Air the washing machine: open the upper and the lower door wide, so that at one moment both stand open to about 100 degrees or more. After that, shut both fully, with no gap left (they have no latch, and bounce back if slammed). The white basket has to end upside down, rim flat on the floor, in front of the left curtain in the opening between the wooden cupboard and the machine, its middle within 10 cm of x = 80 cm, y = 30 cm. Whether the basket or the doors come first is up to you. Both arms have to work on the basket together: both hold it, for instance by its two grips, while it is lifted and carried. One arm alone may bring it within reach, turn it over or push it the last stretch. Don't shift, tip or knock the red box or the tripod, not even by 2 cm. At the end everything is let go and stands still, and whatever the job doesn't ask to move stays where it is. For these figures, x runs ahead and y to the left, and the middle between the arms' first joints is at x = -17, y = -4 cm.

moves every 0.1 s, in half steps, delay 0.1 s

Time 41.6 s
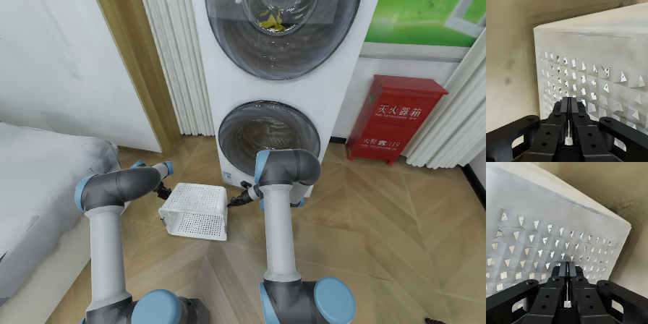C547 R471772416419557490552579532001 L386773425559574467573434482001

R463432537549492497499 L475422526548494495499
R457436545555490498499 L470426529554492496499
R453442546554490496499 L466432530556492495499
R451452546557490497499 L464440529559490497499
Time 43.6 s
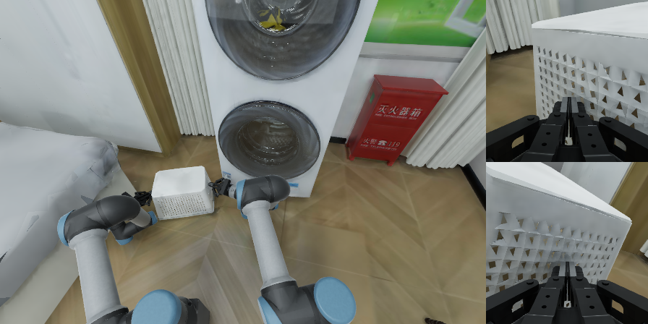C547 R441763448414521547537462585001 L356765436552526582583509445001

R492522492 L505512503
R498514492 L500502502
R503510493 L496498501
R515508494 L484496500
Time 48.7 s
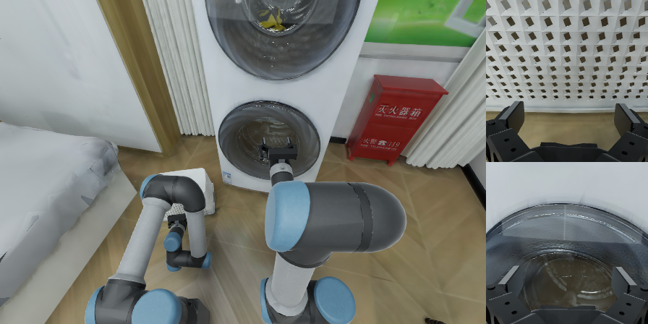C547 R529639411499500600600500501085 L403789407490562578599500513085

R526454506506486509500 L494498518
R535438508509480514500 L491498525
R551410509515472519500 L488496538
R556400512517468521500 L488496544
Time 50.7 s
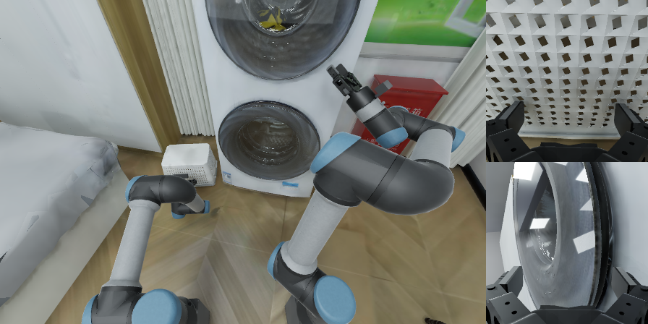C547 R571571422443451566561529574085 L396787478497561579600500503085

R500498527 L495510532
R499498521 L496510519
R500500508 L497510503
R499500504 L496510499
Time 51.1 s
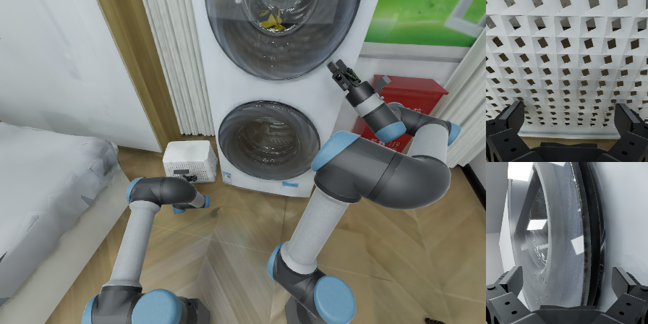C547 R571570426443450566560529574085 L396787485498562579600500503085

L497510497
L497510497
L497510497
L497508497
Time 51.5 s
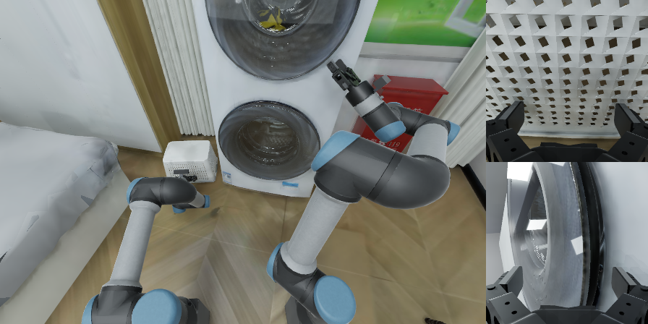C547 R571570427443450566560529574085 L396788485498562579600500503085

L498504498
hold
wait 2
R493494504
R487488507
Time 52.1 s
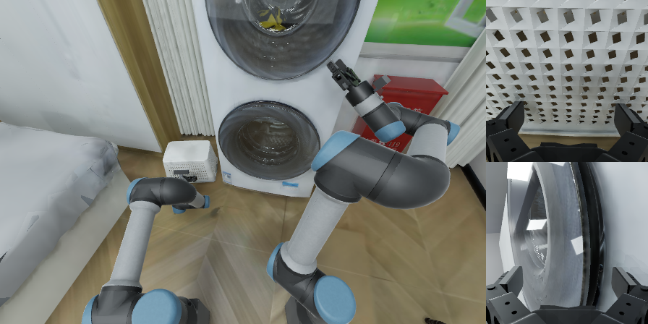C547 R571570427443450566560529574085 L396788484498562578600500503085

R476480514500498500500
R469472515
R468474513
R473478508
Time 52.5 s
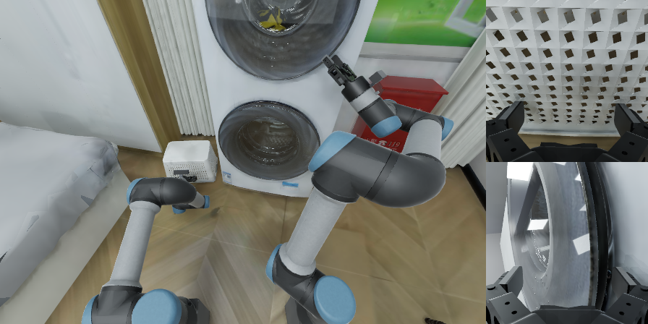C547 R567567429443450565560529575085 L396788484498562578600500503085

R480484501
R480484494
R484488483502504500500
R484490473502508500500
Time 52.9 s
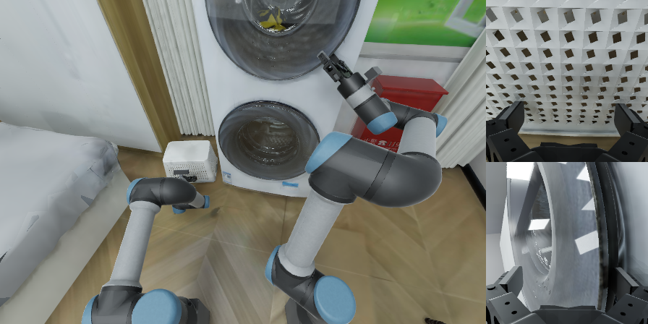C547 R564565430443450566560530574085 L396788484498562578600500503085

R486494466502510500500
R486496466502510498500
R494500466502510498500
R503506467500508500500
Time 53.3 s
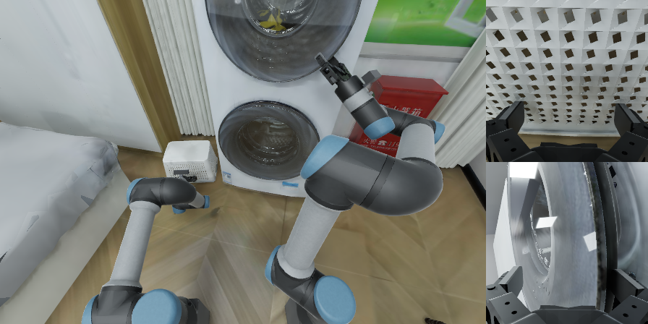C547 R561565425447450568564529571085 L396788484498562578600500503085

R510508471500508500500
R513510476500506500500
R515504501
R515500521
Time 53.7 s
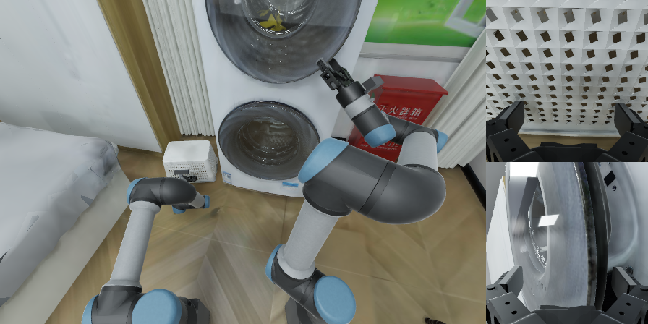C547 R563567421450450571567529568085 L396788484498562578600500503085

R509492537
R501488539
R485480532
R477476524
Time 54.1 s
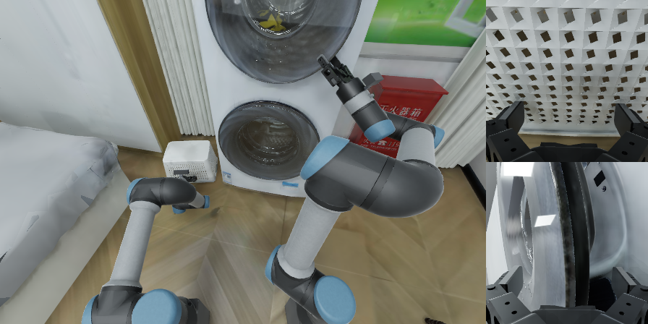C547 R564565428450450571567529568085 L396788484498562578600500503085

R474478512
R479482509
R488490503
R494492499
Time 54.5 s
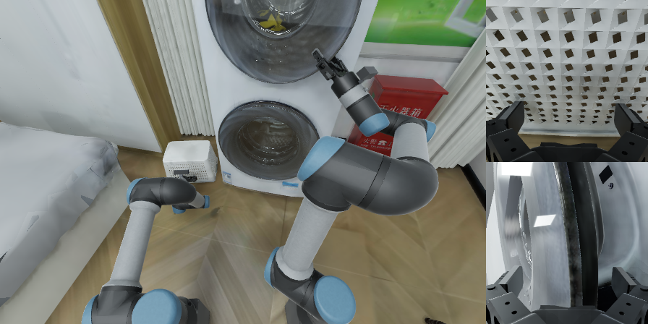C547 R560563430450451571567529568085 L396788484498562578600500503085

R499496496
R500496498
R500496498
R500496498
R500496498
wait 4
R495500489500502500500 L501496494
R494500481 L502492489
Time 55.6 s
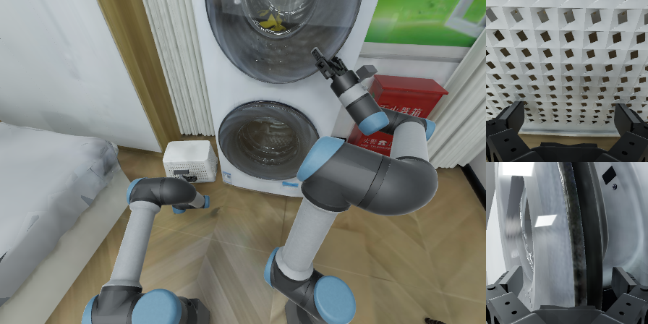C547 R560562430450450571567529568085 L396788484498562578600500503085

R488500468500506500500 L500472471
R486498464500506500500 L497454462500500498500
R478500448500508500500 L492420436498500492500
R474500438500506500500 L487398425495498489500
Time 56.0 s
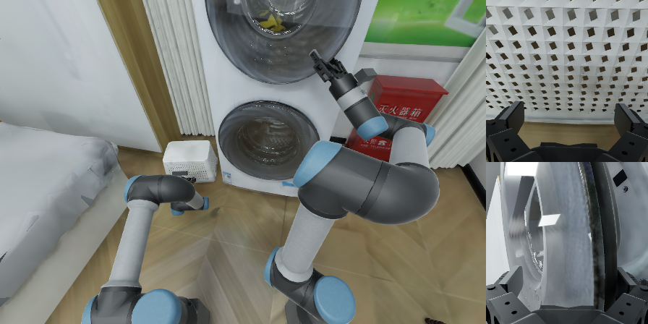C547 R557562423452450573570529566085 L395783477499563578600499503085

R463502420500506500500 L480370406492498483500
R455500410 L479358400492496481500
R439500397 L476350395491496479500
R432500392 L476350395491496479500
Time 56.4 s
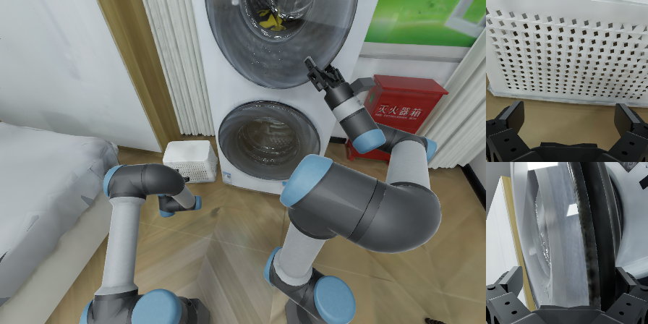C547 R550562410454451574571529564085 L392763461504567574599489505085

R419502389 L476352395489496478500
R411502391 L475352393489496478500
R403502399 L476352395489496478500
R401502408 L476350395489496480500
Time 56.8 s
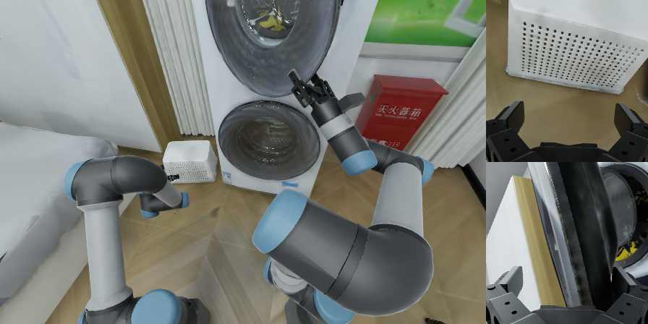C547 R535561390454450574571529564085 L388738442511571569597476509085

R397502419 L482346404488496476500
R392502424 L485342409485496473500
R386502434 L493334424485494469500
R383502439 L496330429482494467500
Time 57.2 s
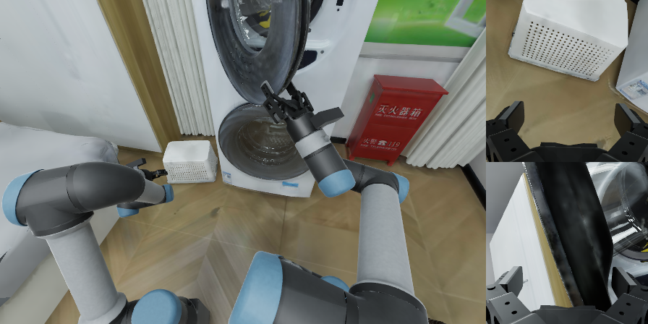C547 R516561375454450574572529564085 L384711425521575563592462514085

R379502448 L497326435482494465500
R378504452 L498324437482494465500
R379506464 L498324439482494465500
R380504470 L498324439482494465500
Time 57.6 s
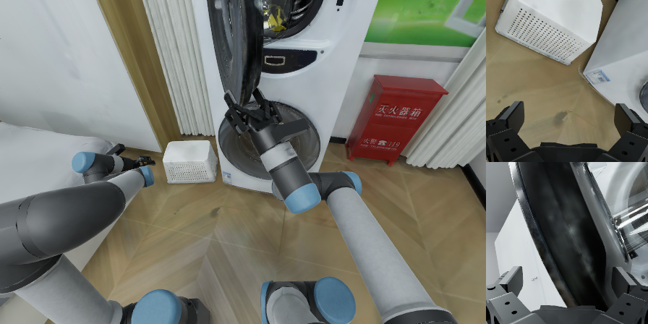C547 R495561365454450574571529564085 L384681413536576555581445523085

R383504482 L496324439482494465500
R386504487 L498322439482492465500
R392504496 L498324439482492465500
R395504497 L500324438482494465500
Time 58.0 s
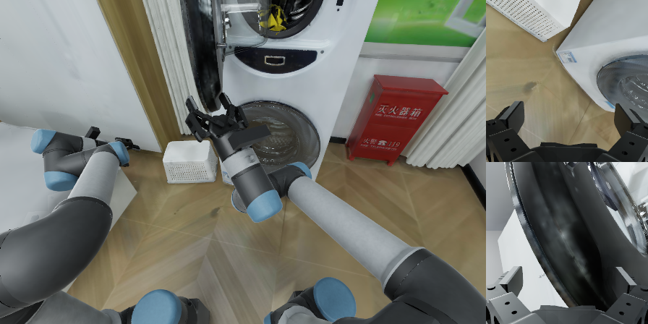C547 R474561361454450574571529564085 L383650402551573547566432534085

R400504502 L498324439482494465500
R405504505 L500324438482494467500
R412504510 L506338447485494469500
R415504513 L514350456485494473500
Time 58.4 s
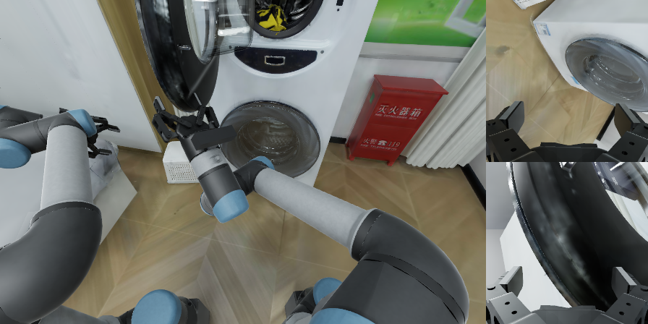C547 R457561362454450574571529564085 L383620391564565540548425545085

R420504516 L529376473489496478500
R422504518 L538394485490496482500
R430504518 L549416499493498485500
R436506517 L554422504493498485500
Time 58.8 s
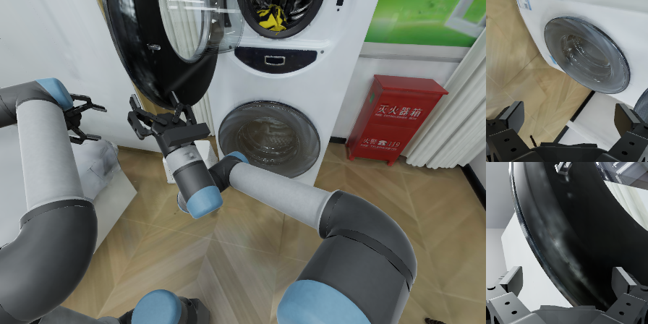C547 R443561364454450574571529564085 L388598386572558537536423552085

R444506517 L559428507493498487500
R447508518 L559426507493498487500
R455506517 L561424507495498487500
R458506516 L561424505495498487500
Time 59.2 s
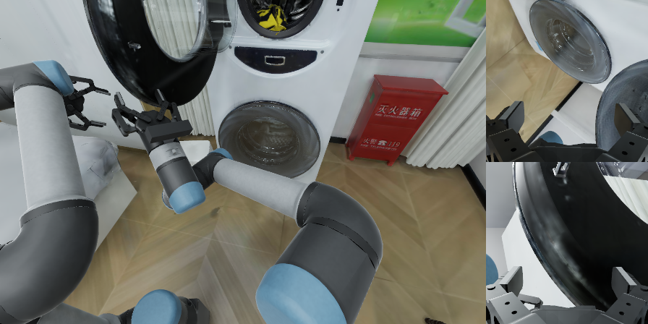C547 R434561367455450574571529564085 L398585388576554536528423557085

R464506514 L554432504495498489500
R466506514 L548438501494500491500
R474506510 L535454500497500495500
R477506507 L527468500
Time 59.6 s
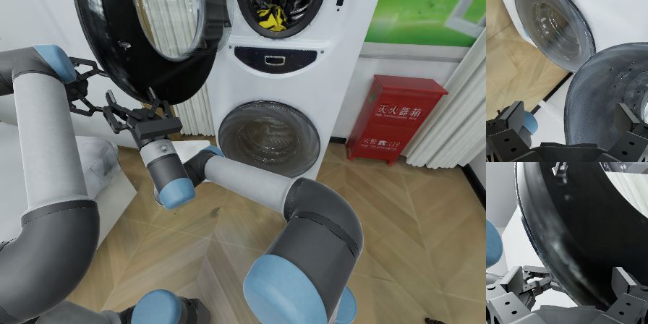C547 R428561370455450574571529564085 L406574389580550535522423560085

R487508505 L514484499
R490508502 L510490498
R496508501 L505494497
R496506501 L505496497
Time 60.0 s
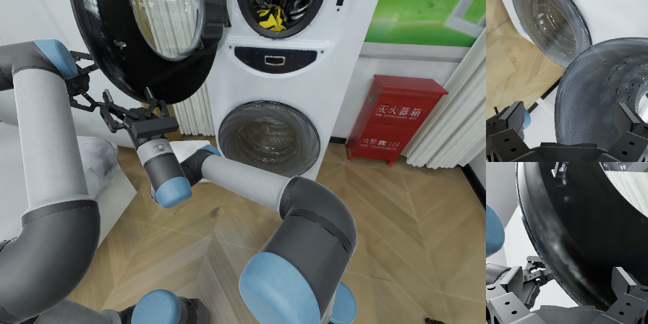C547 R426561370454450574571529564085 L408571389580549535521423560085

R496506501 L505496497
R496506501 L505496497
R496504501 L503496497
R498504500
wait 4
R515504503498502498500
R531508503495502495500
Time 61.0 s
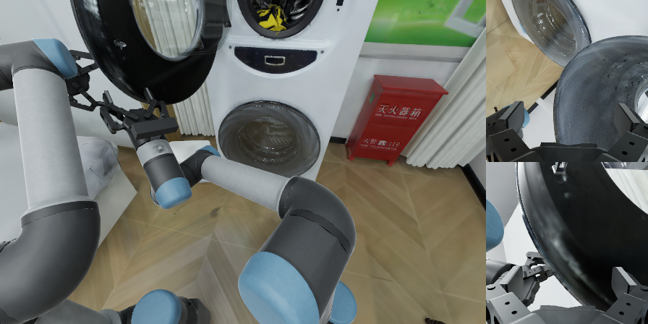C547 R426562371454451574572529564085 L409571389580549535521423560085

R571516504490504490500
R600522506485504487500
R636530512479508482500
R653536516475508479500
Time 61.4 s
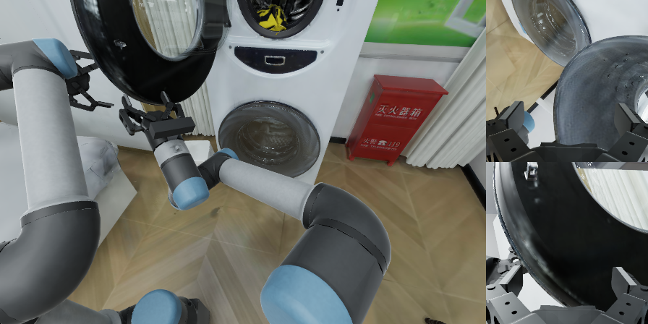C547 R439566372453460578575529560085 L409571389580549535521423560085

R666544527469510474500
R666550536467510473500
R663558549464512469500
R662562553462512468500
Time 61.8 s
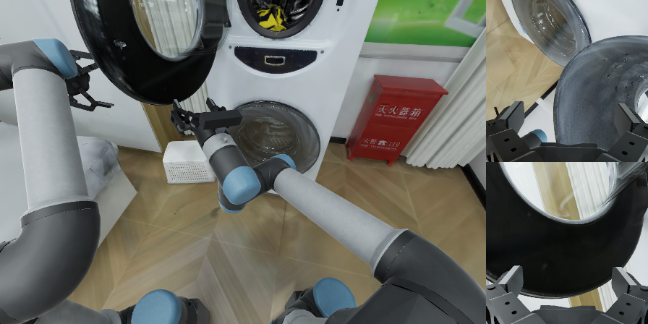C547 R467575377453484587583526550085 L409571389580549535521423560085

R661564559459512466500
R663566559459512466500
R663566559459512466500
R663566559459514466500
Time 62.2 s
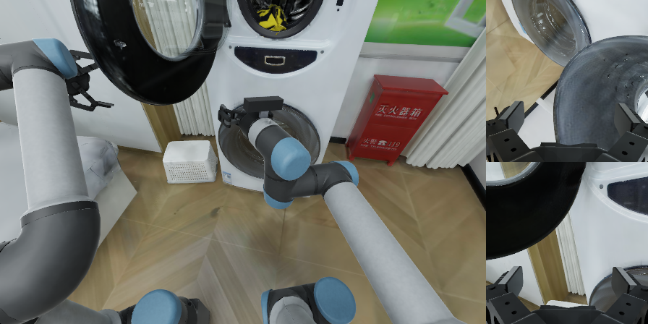C547 R496587388460516590591518537085 L409571389580549535521423560085

R661566557459512466500
R659566558461512466500
R651576549470504468500
R646586545478498468500
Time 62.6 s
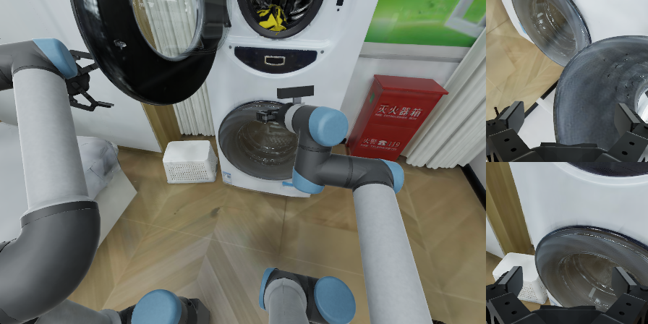C547 R525600399473546584596506527085 L409571389580549535521423560085

R635608535491484471500
R626620529500476473500
R618636522507468478500
R613638519510466479500
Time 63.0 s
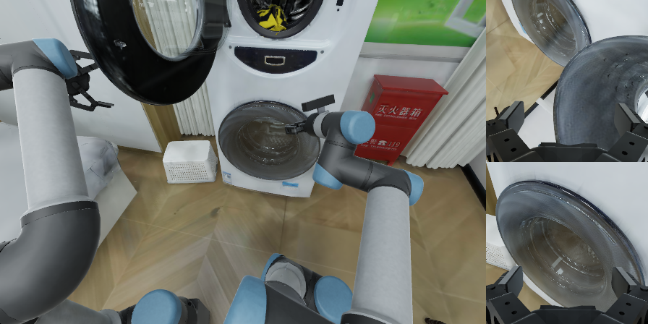C547 R549620405474556579592491537085 L409571389580549535521423560085

R613642519512464479500
R613640517512464479500
R615640517512464479500
R613640517510466481500
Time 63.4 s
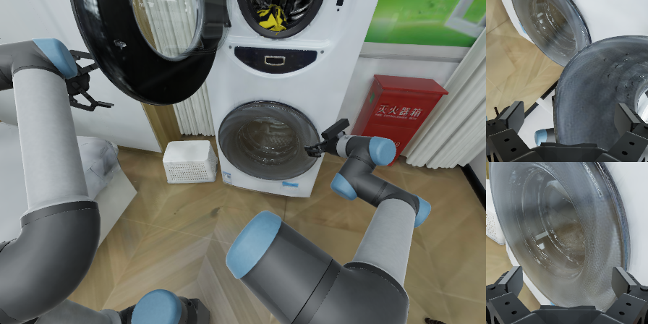C547 R569645409463554575579476556085 L409571389580549535521423560085

R600630524510468481500
R587618529509472484500
R559588544508480488500
R539568555505488493500
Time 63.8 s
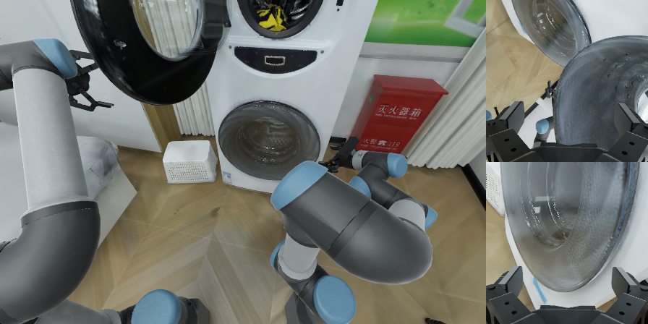C547 R587668413455555571564464568085 L409571389580549535521423560085

R514540560
R503526559
R496512544
R497508531
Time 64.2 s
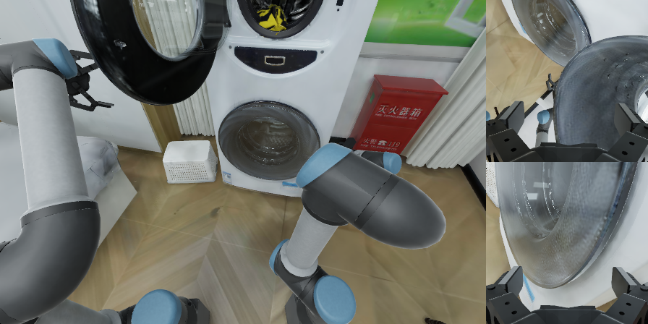C547 R589676424454555570560462570085 L409571389580549535521423560085

R499502515
R502500508
hold
hold
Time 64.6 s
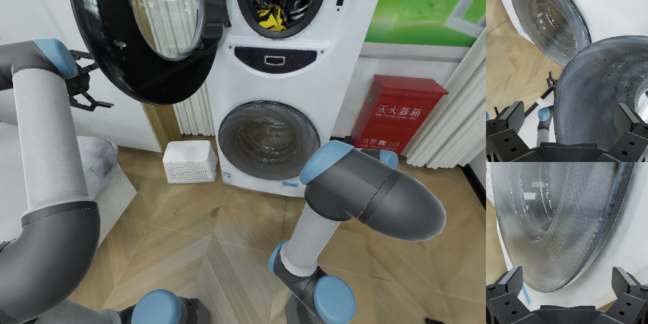C547 R589677427454555570560462570085 L409571389580549535521423560085

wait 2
R497500507
R492502512
R483504524
R478506530
R476506528500498500500
